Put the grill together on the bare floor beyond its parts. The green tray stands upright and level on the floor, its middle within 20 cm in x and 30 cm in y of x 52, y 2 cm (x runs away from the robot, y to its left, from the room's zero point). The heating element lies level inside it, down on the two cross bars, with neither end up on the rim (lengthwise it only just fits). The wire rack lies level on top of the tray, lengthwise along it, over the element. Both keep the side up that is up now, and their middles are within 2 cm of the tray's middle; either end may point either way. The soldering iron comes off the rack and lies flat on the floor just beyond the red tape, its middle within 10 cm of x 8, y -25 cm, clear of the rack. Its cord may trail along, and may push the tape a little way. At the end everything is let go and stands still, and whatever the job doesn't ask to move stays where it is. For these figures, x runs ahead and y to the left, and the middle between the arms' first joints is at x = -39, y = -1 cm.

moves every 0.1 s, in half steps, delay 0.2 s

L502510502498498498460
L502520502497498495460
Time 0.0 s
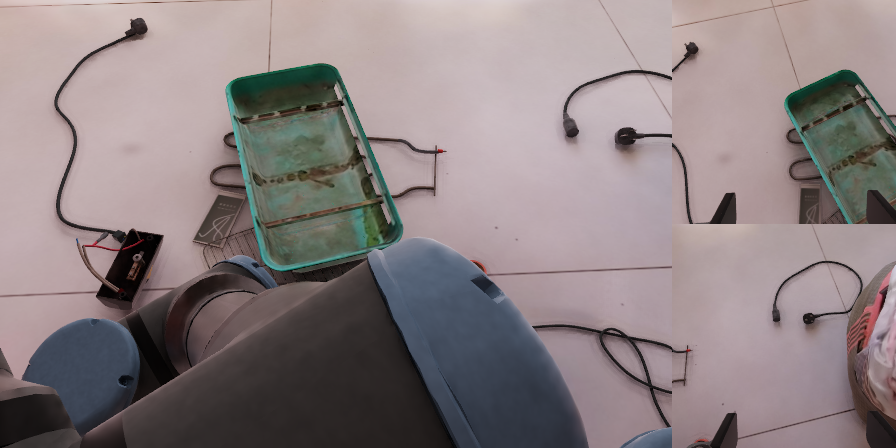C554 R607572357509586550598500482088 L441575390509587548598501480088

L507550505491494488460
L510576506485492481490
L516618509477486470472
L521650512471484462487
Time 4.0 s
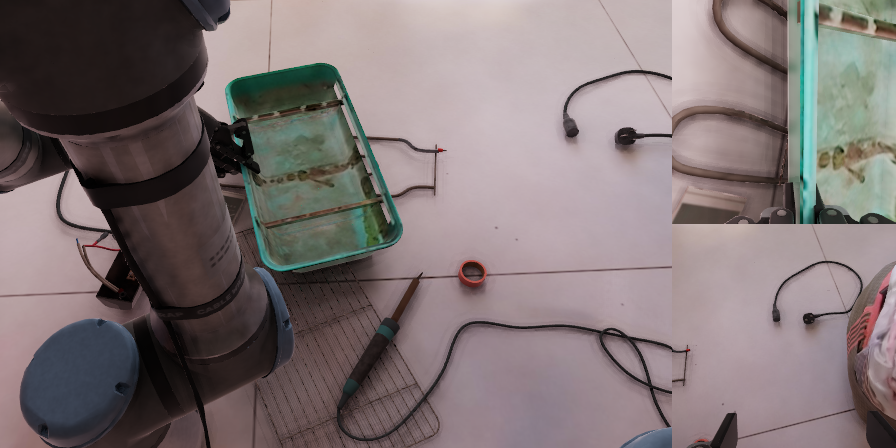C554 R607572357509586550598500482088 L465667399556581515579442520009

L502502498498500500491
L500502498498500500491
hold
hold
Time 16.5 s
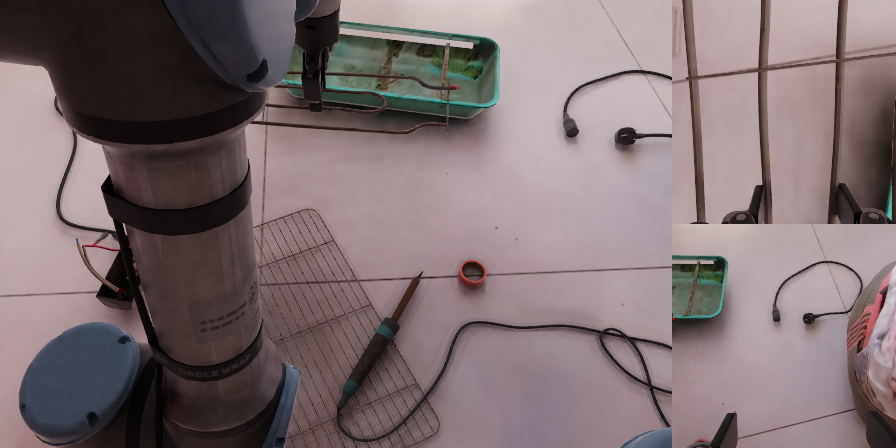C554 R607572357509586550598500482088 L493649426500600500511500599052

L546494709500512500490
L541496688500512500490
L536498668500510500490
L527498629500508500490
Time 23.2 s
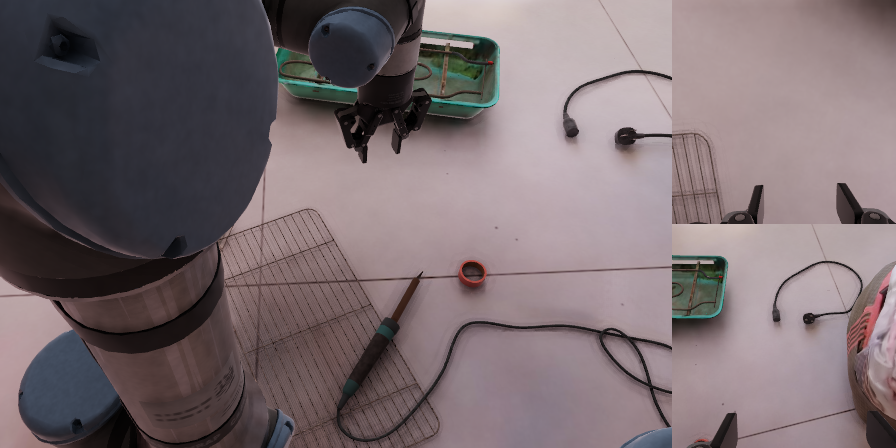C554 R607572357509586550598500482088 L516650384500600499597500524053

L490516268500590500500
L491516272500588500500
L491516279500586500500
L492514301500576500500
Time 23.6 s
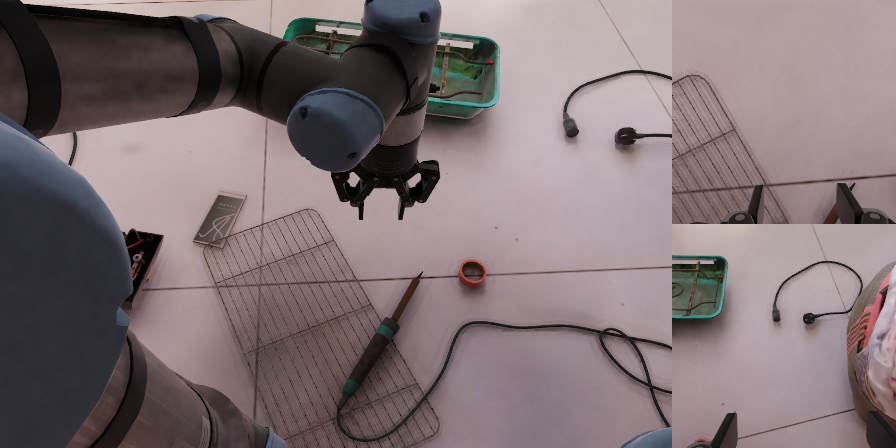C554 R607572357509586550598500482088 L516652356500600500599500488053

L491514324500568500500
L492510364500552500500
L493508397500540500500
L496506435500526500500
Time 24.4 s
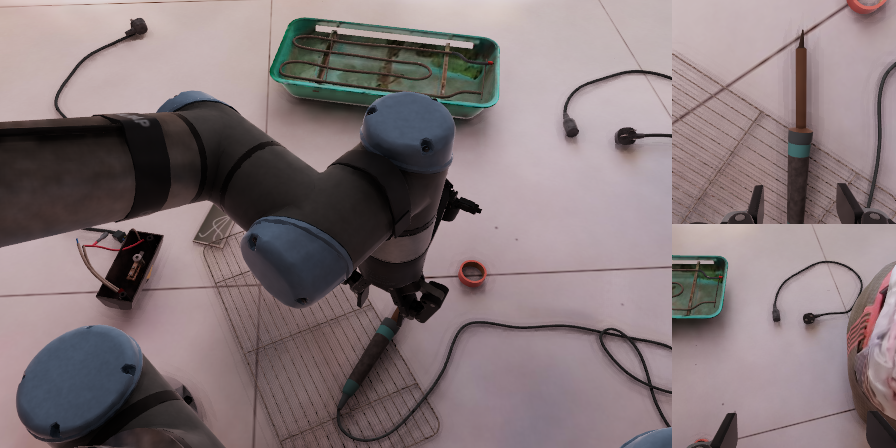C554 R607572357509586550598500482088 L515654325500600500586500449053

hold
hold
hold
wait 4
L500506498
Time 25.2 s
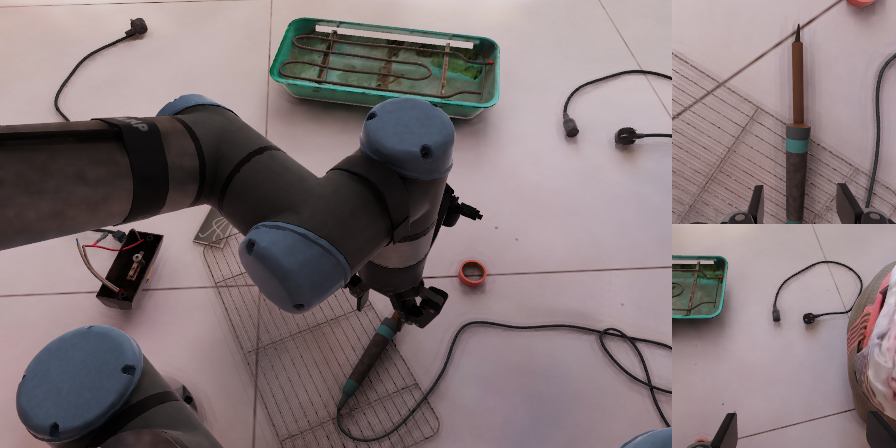C554 R607572357509586550598500482088 L514654324500600500586500448053

L499514496
L498538492
L499562486
L499584486
L499600486
L498598490
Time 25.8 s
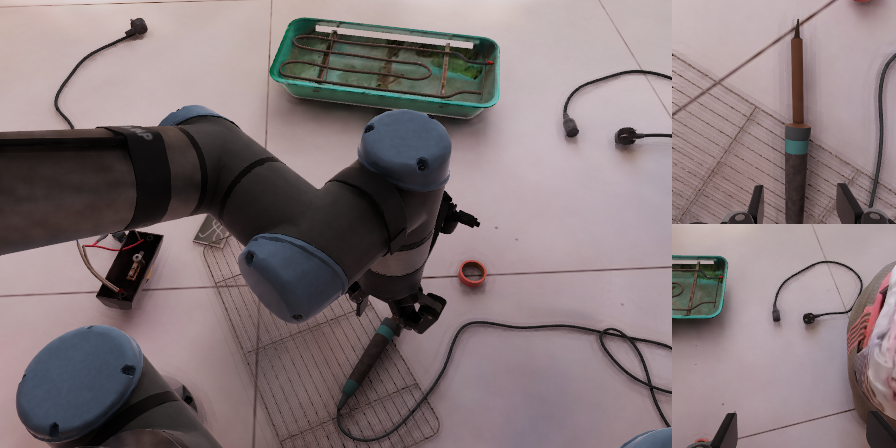C554 R607572357509586550598500482088 L514658324500600500585500448053

L498590492
L497572497
L498558498
L498538498500500500460
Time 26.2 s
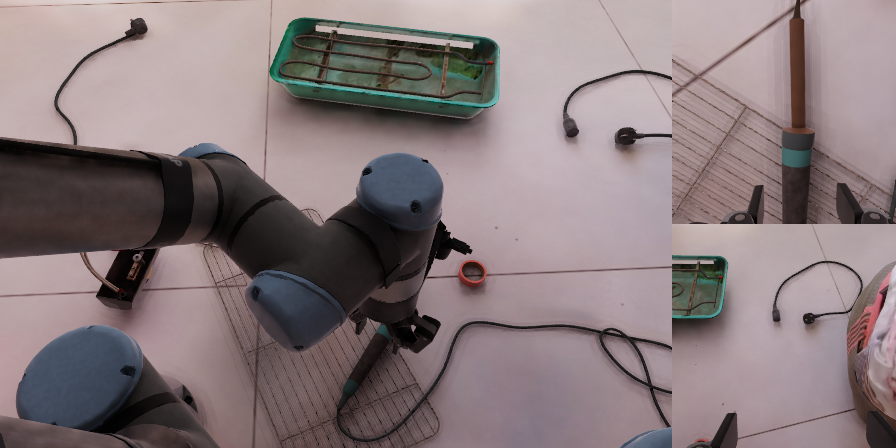C554 R607572357509586550598500482088 L514670322500600500585500448053

L500524500500500500460
L500514500500500500460
L500508500
L500504500500500500463
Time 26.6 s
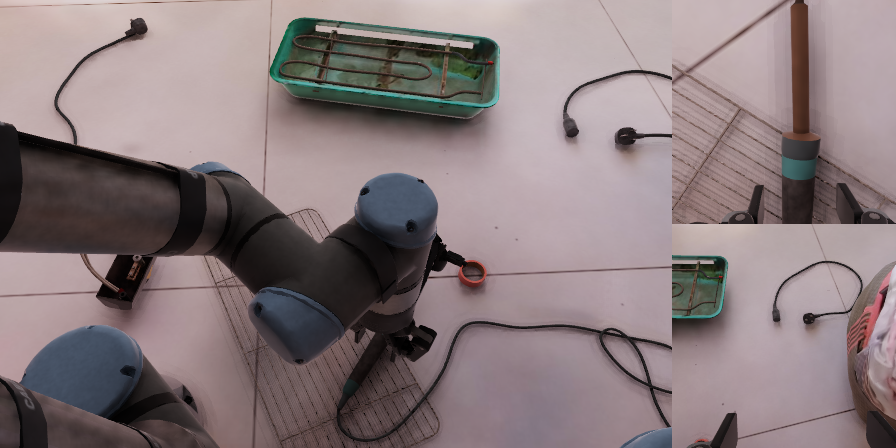C554 R607572357509586550598500482088 L514674322500600500585500448038

L500502500500500500478
L500502498498500502478
L498502498498500502478
hold
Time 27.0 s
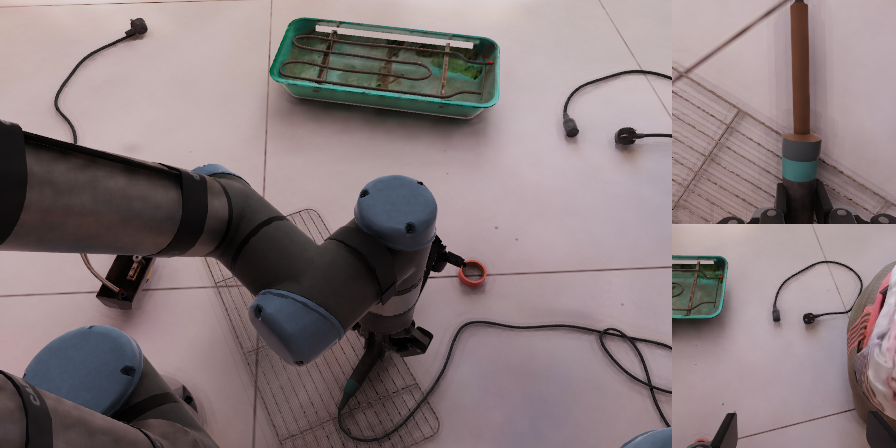C554 R607572357509586550598500482088 L514675322500600501585500448023

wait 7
L500490500
L500480500
L502448500
L505416503
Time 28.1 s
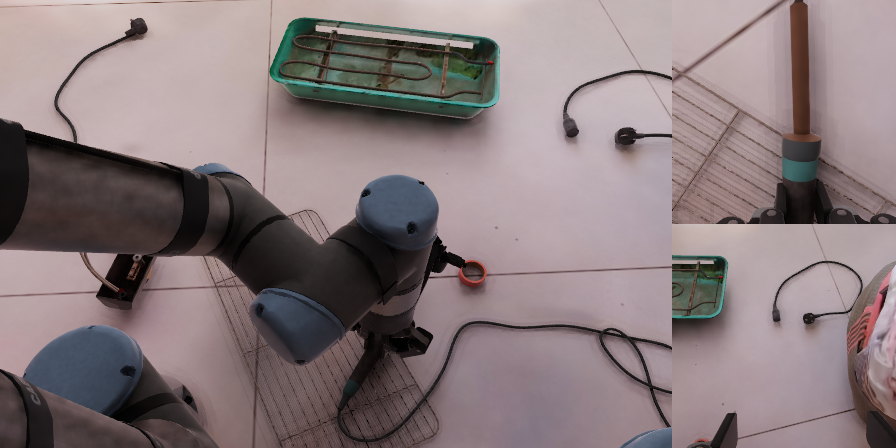C554 R607572357509586550598500482088 L514675322500600500585500448023

L540394513500498500490
L575380524500496500490
L623400538500494500490
L661422548500492500490
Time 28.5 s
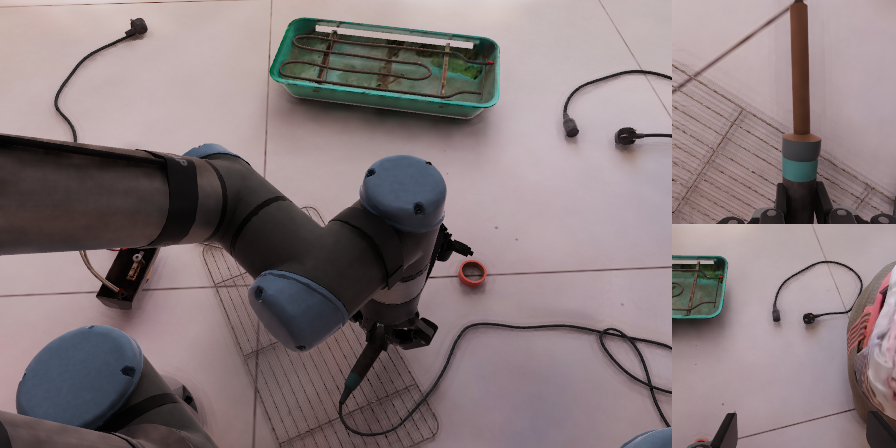C554 R607572357509586550598500482088 L516665323499600500586500448023

L687448556500490500490
L703466561500490500490
L709478569500488500490
L709486580500488500490
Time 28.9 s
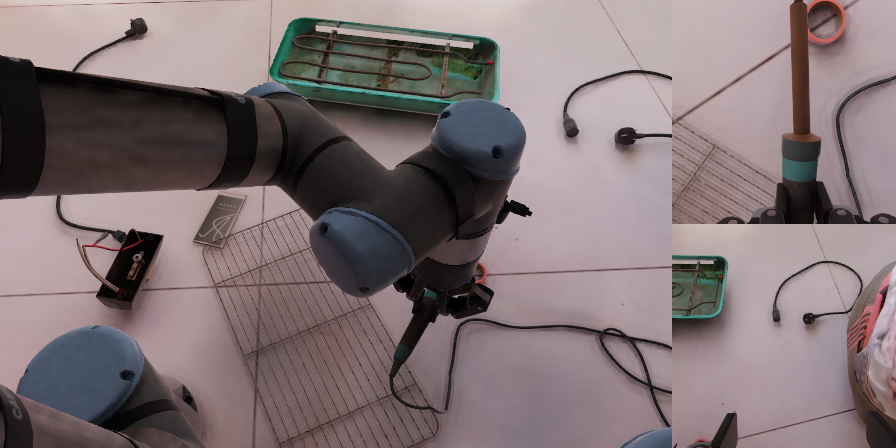C554 R607572357509586550598500482088 L535655329500600500587500451023

L701494598500488500490
L692500614500488500490
L671508639500488500490
L655516658500488500490
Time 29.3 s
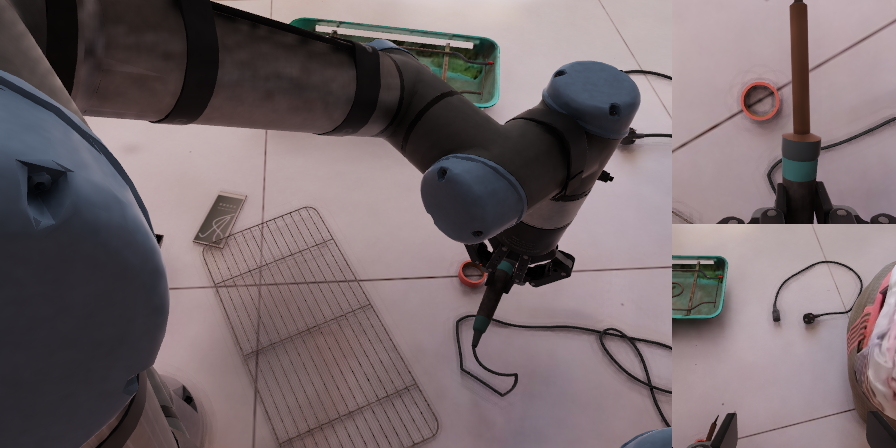C554 R607572357509586550598500482088 L560653339500600500590500456023

L633522677500488500490
L617526689500488500490
L596542679500490500490
L581558666500492500490
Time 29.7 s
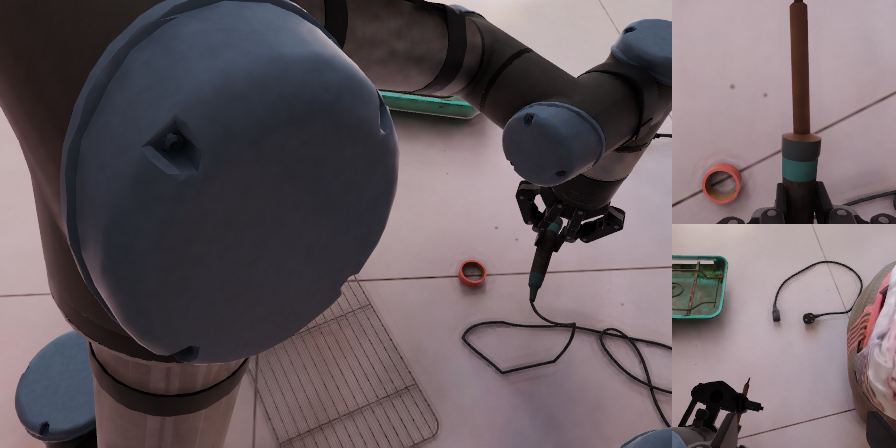C554 R607572357509586550598500482088 L576655355500600500591500459023

L558580626500494500490
L542600593
L525598558
L514590534
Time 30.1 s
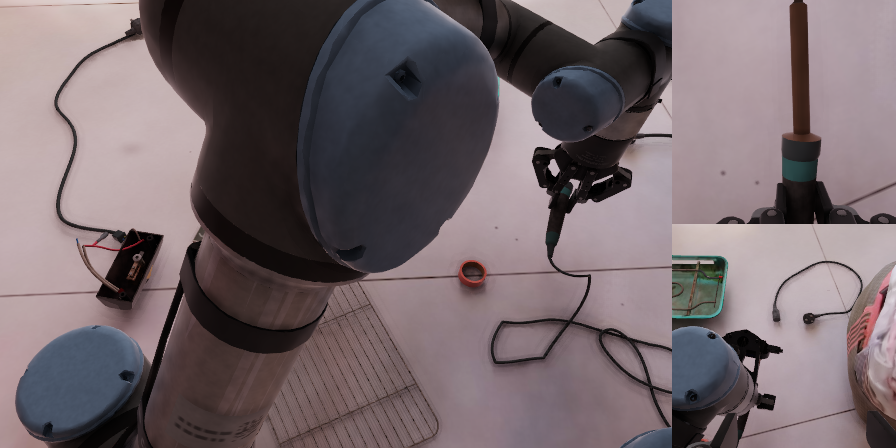C554 R607572357509586550598500482088 L587661374500600500593500463023

L506572519
L502558510
L499542506
L498528502
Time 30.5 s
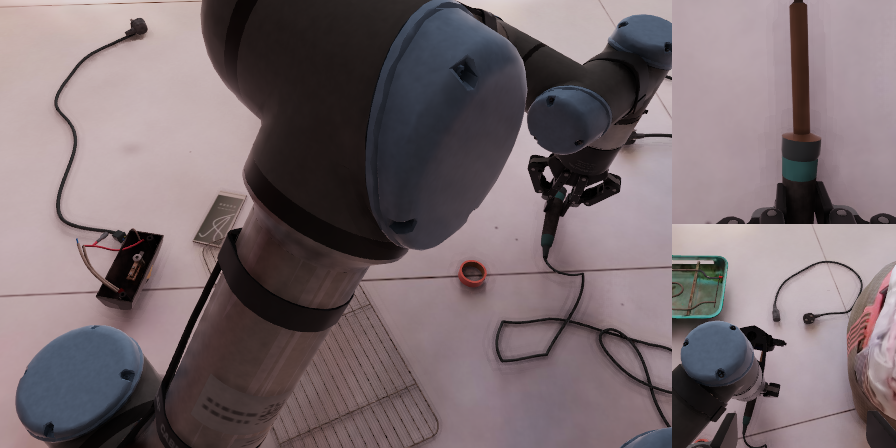C554 R607572357509586550598500482088 L589672380500600501593500464023

L498518502498500502530
L498510502498500502530
L498506502498500502530
L500504502500500500530
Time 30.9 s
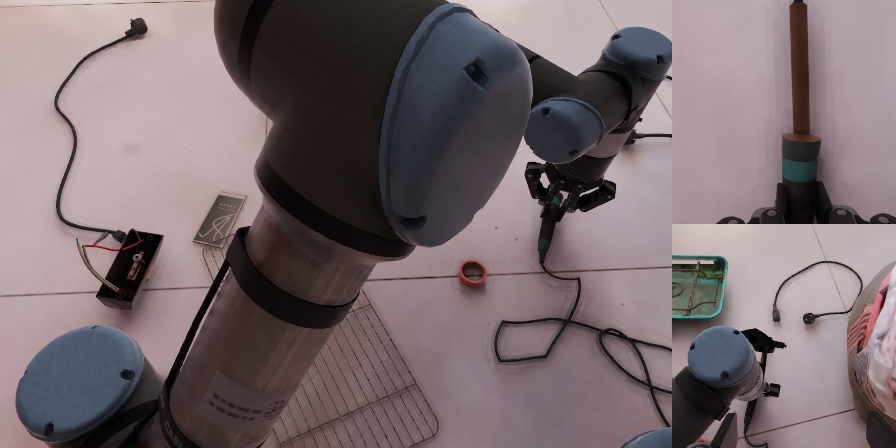C554 R607572357509586550598500482088 L589675380500600501593500464023

L500502502500500500521
L500504502500500500505
hold
hold
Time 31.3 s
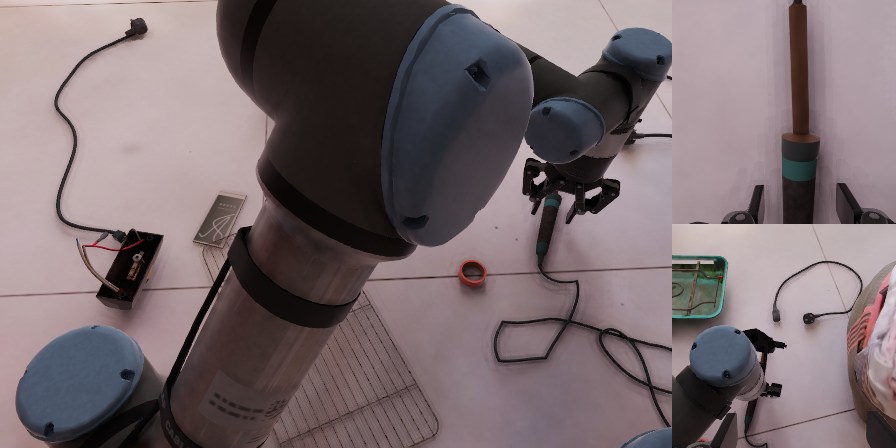C554 R607572357509586550598500482088 L589675380500600500593500464053

L498504500
L498504500
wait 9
L500488500
L500478500
L500446498
L500416500
L471390488500492500514
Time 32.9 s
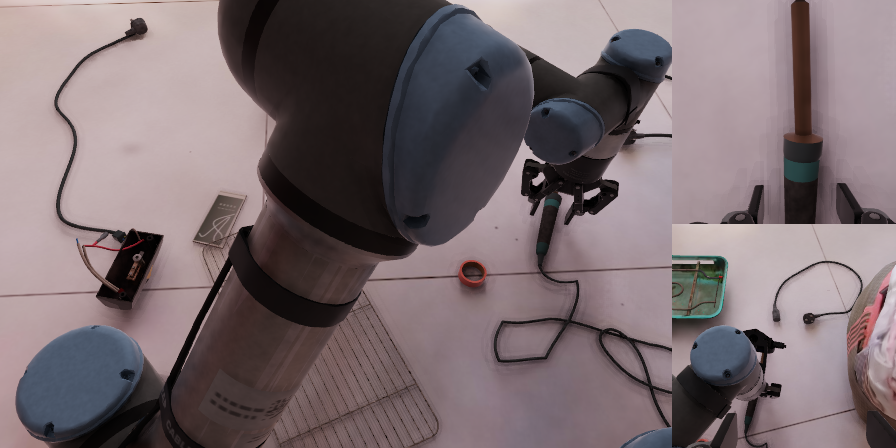C554 R607572357509586550598500482088 L589675380499600500593501464053

L440376473500484500514
L393404453500474500514
L356436434500466500513
L328468422502460498500
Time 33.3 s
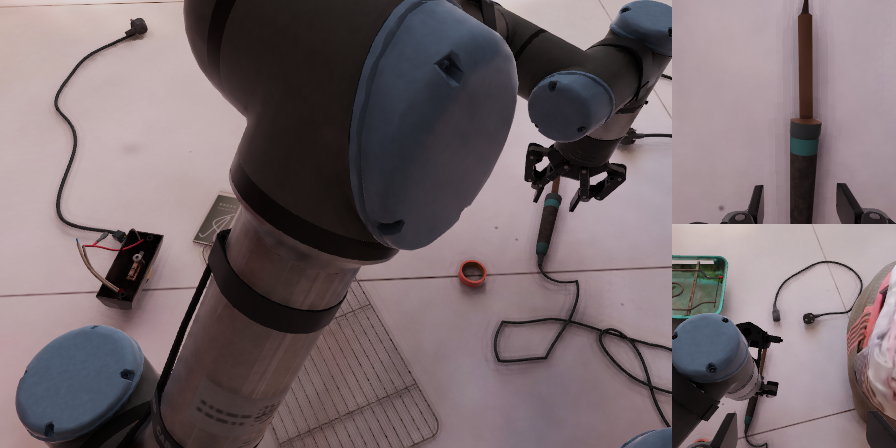C554 R607572357509586550598500482088 L584663378499600500594501467066

L314488415502456498500
L305500411502454498500
L303506408502452498500
L301508408500452500500
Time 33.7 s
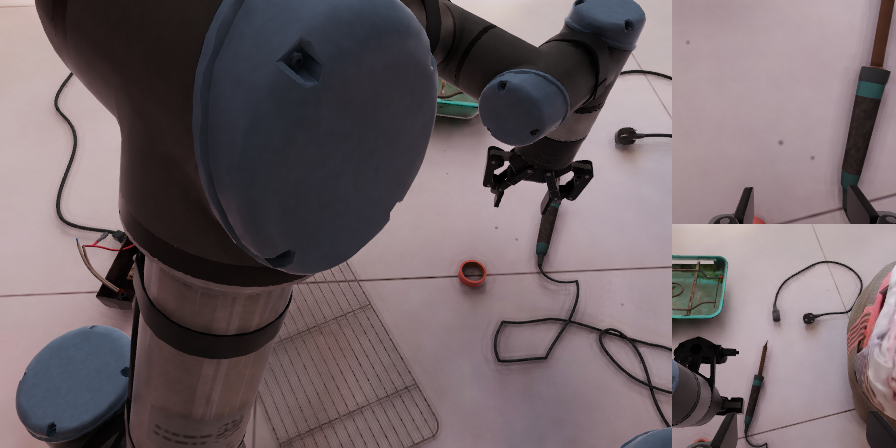C554 R607572357509586550598500482088 L564659369499600500599501483066

L300510406500452500500
L301512408500452500500
L300512406500452500500
L301512408502452500500
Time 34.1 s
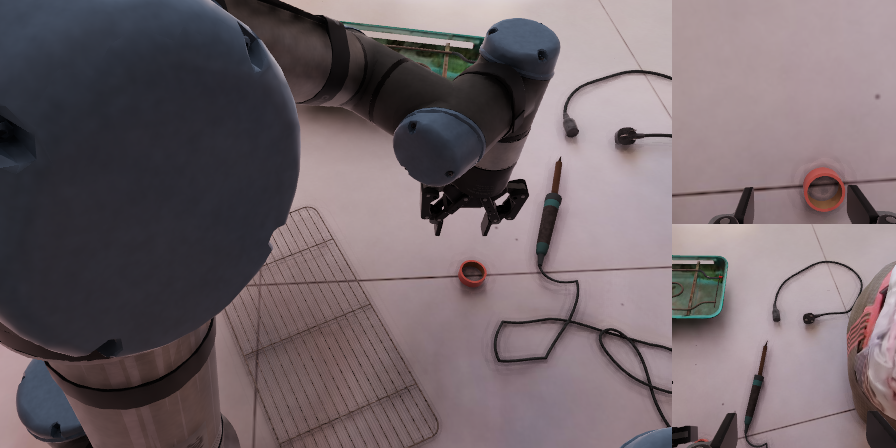C554 R607572357509586550598500482088 L543660360499600500600501500066

L301512408502452500500
L305514409502454498500
L307514411502454498500
L328514418500460500500
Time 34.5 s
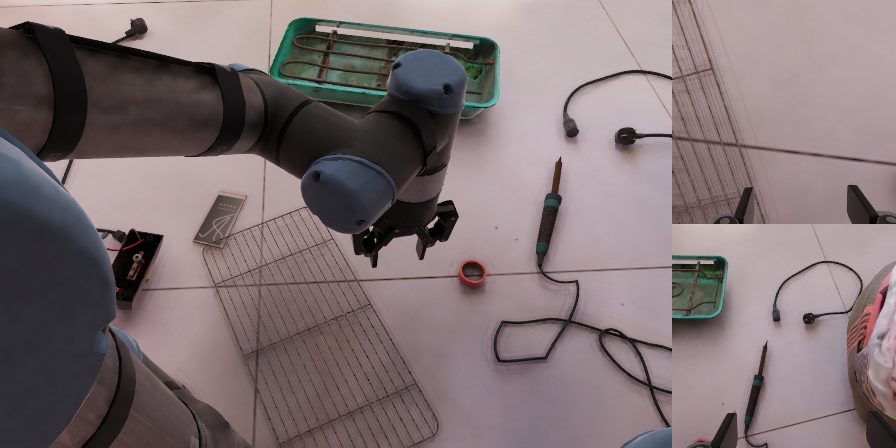C554 R607572357509586550598500482088 L518661349499600500598501520066

L350512427500464500500
L387510444500472500500
L415508458500480500500
L447506473500488500500
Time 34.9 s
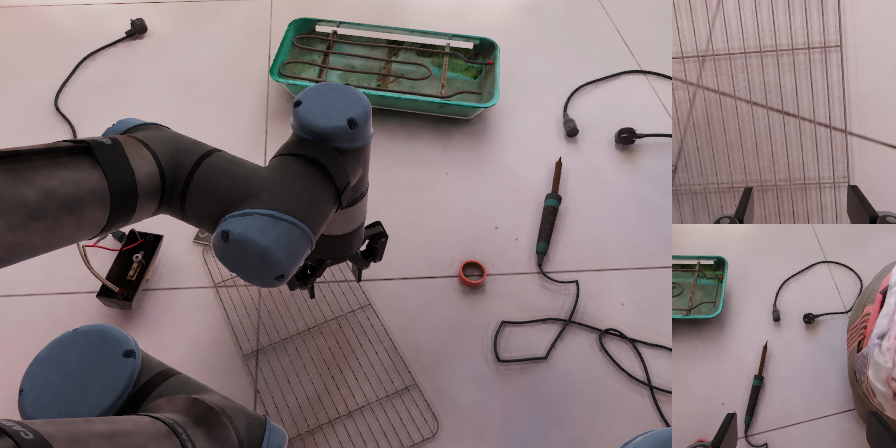C554 R607572357509586550598500482088 L495663338500600500592500538066

L468504485500492500500
L484502491
L491500496
L495500497
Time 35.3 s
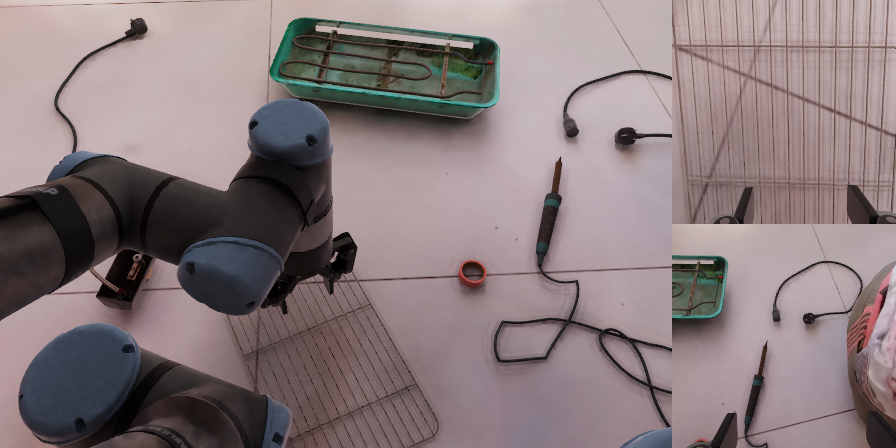C554 R607572357509586550598500482088 L489663335500600500590500543066

hold
hold
hold
hold
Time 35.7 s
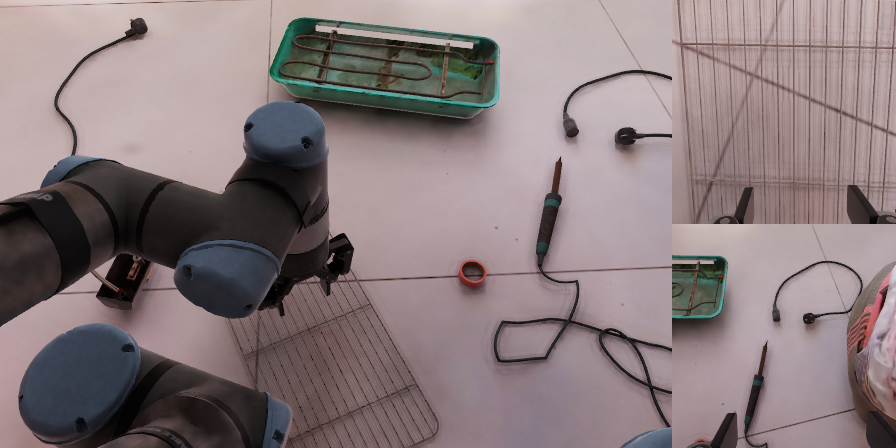C554 R607572357509586550598500482088 L488664334500600500590500544066

hold
L500510500
L498522500
L498548500
L498572498
L498578498
L498576498
L498564500
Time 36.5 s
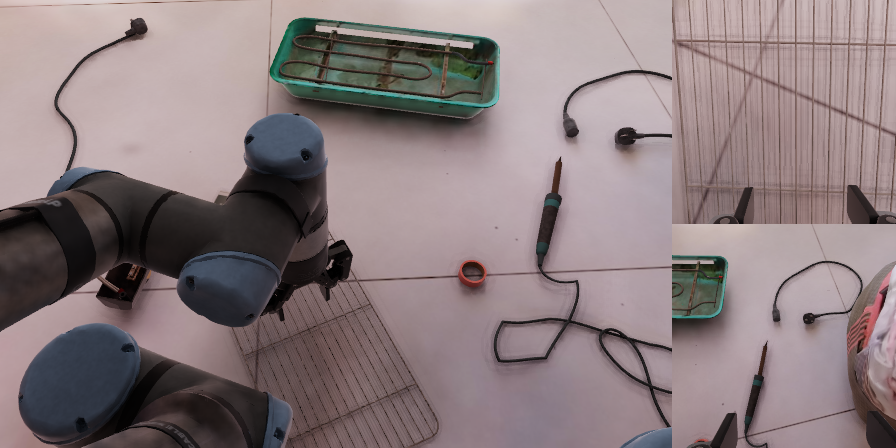C554 R607572357509586550598500482088 L488668335500600500590500544066

L500552500
L500534500
L500522500
L500512500502500500495
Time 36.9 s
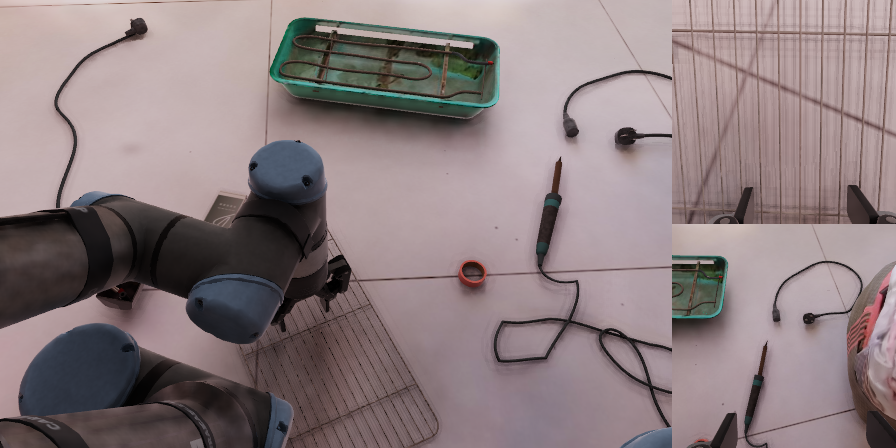C554 R607572357509586550598500482088 L488676334500600500590500544066

L500506500502500500495
L500502500502500500495
hold
hold
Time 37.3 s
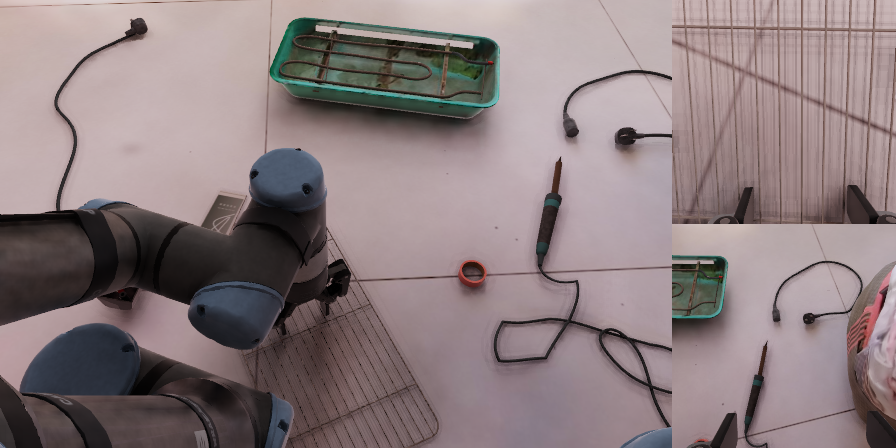C554 R607572357509586550598500482088 L488678334500600500590500544062

hold
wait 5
L500500500498500500460
L500500500498500500460
L500500500498500500460
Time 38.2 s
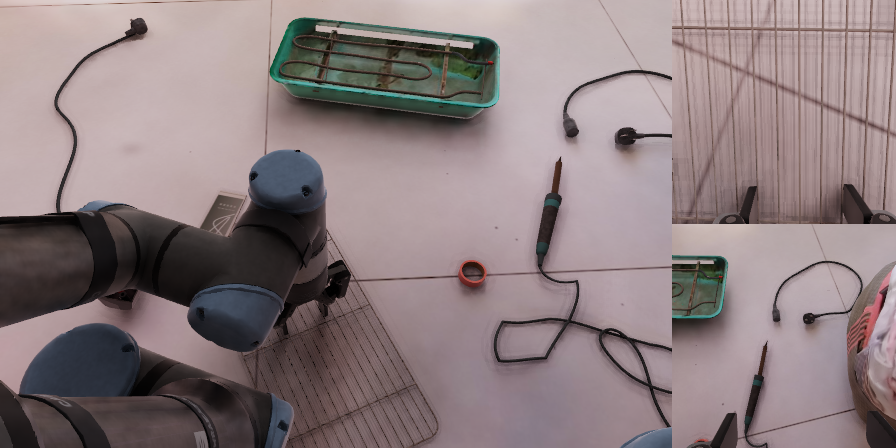C554 R607572357509586550598500482088 L488678334500600501590500544061

hold
hold
hold
hold
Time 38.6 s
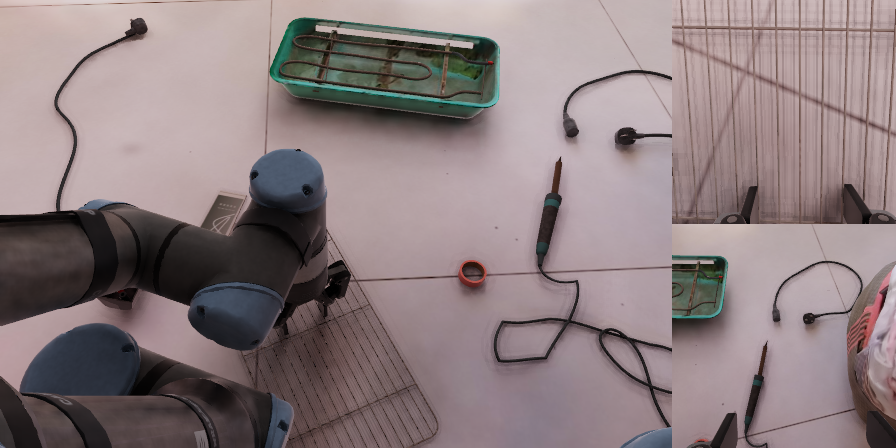C554 R607572357509586550598500482088 L488678334500600500590500544060

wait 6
L500496500
L500490500
L500472500
L500454500
L503418512
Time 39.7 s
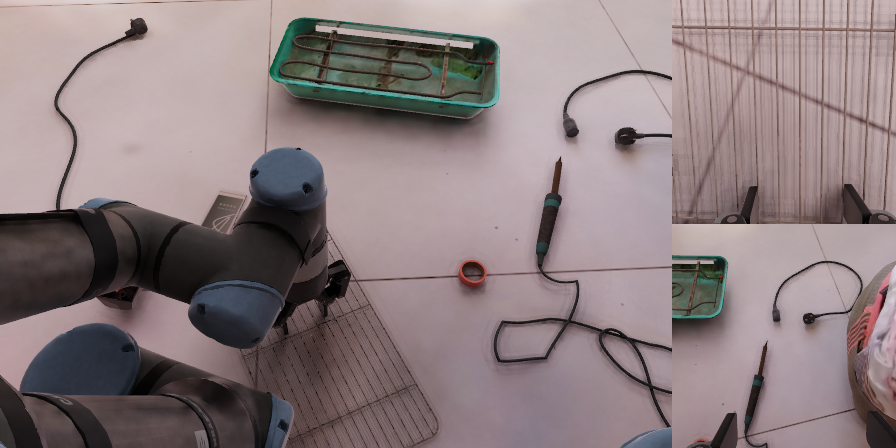C554 R607572357509586550598500482088 L488678334500600500590500544060

L505388521
L518378568502496500490
L528376613502492500490
L537388654500488500490
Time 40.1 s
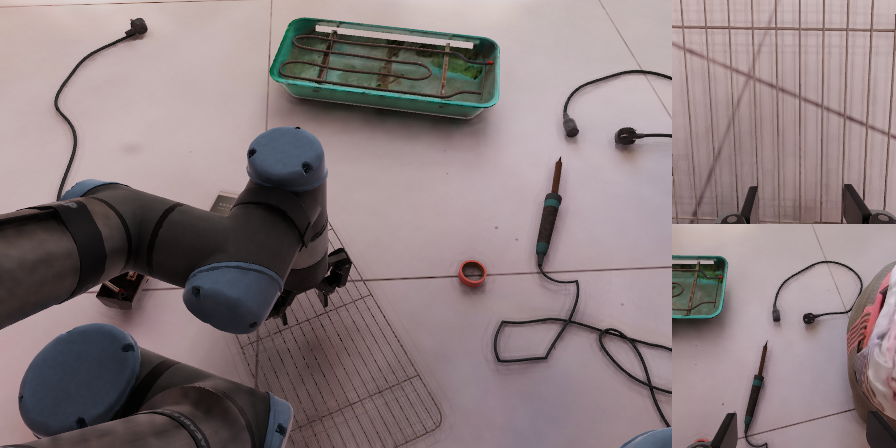C554 R607572357509586550598500482088 L488670336500600500590500544060

L546400682500484500490
L550420702500480500490
L553436714500474500490
L555456721500466500490
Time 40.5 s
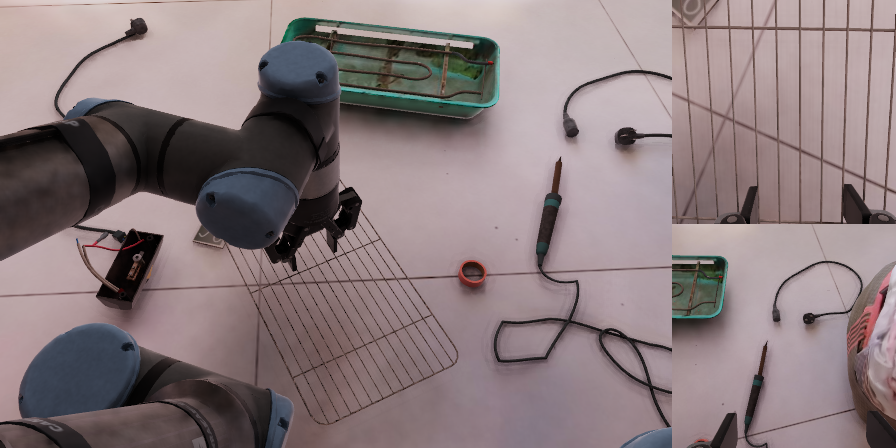C554 R607572357509586550598500482088 L492656352500600500588500547060

L555470725500458500490
L556484727500452500490
L556492729500448500490
L556498729500446500490
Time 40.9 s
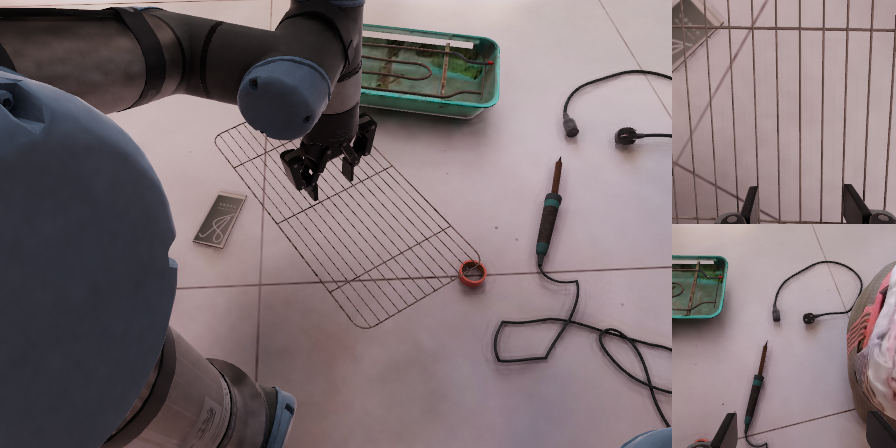C554 R607572357509586550598500482088 L499649381500600500580500560060

L556500729500446500490
L556502729500446500490
L556502729500444500490
L556502729498444500490
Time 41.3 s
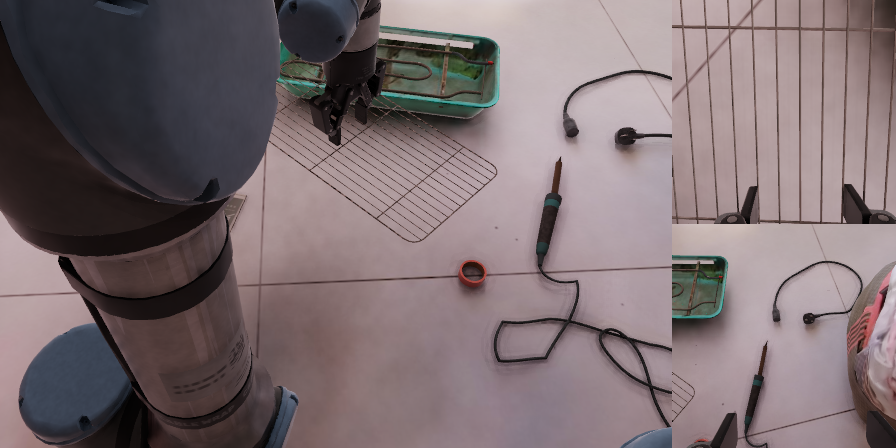C554 R607572357509586550598500482088 L505648405500600500567500574060

L556502729498444500490
L555502725498444500490
L555502723500446500490
L550504700500450500490
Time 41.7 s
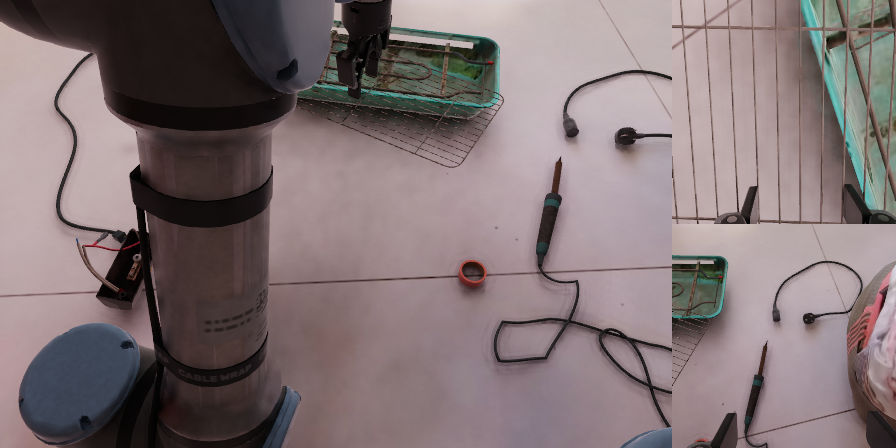C554 R607572357509586550598500482088 L512648433500600500548500588060

L545504679500456500490
L535504638500466500490
L526504605500474500490
L517502566500484500490
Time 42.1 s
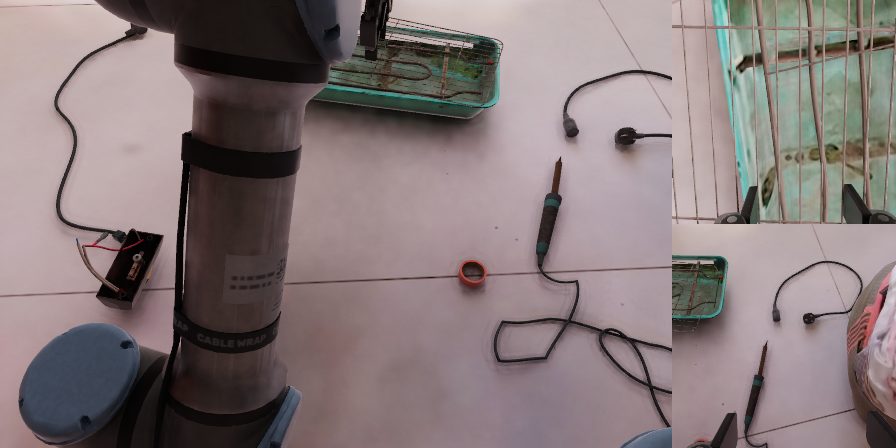C554 R607572357509586550598500482088 L519648460500600500527500596060

L509502539500490500490
L504502519
L502502510
L501502504
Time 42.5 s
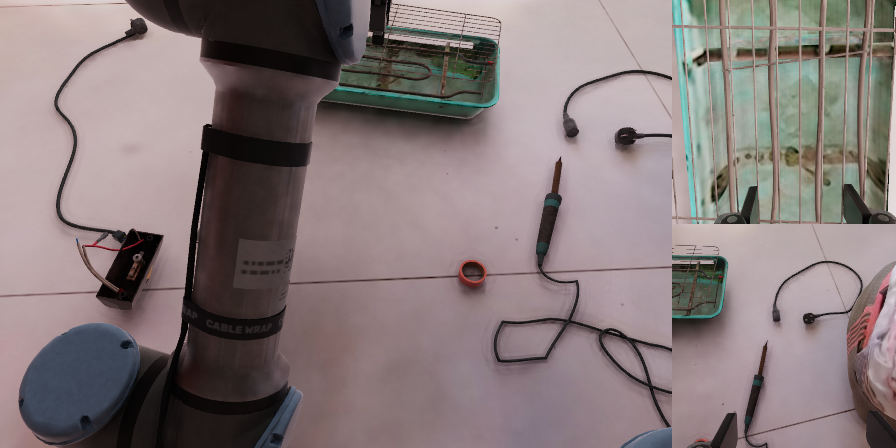C554 R607572357509586550598500482088 L521648467500600500521500598060

hold
hold
hold
L500512500
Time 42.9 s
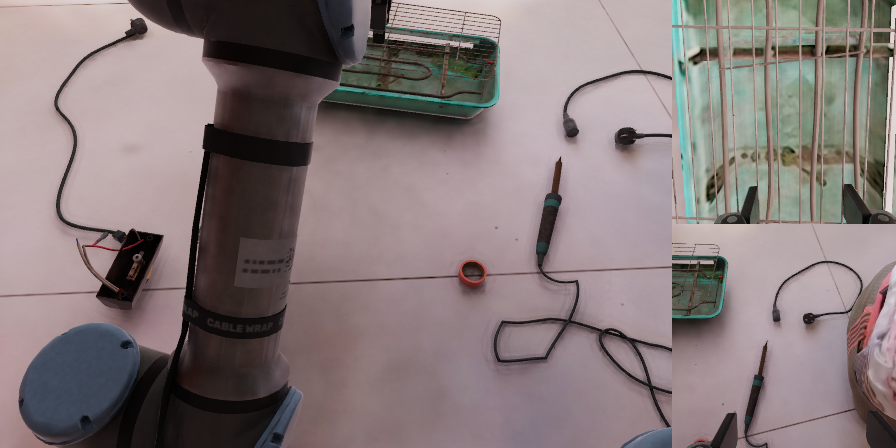C554 R607572357509586550598500482088 L521648468500600500520500598060

L500522500
L500546500
L500568498
L500572498
L500570498
L500558498
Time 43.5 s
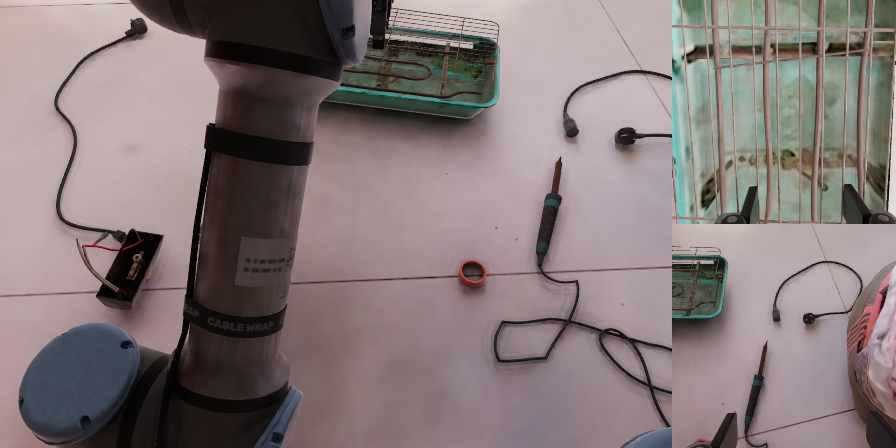C554 R607572357509586550598500482088 L521652468500600500520500598060

L500548500
L500534500
L500522500
L500514498500502500514
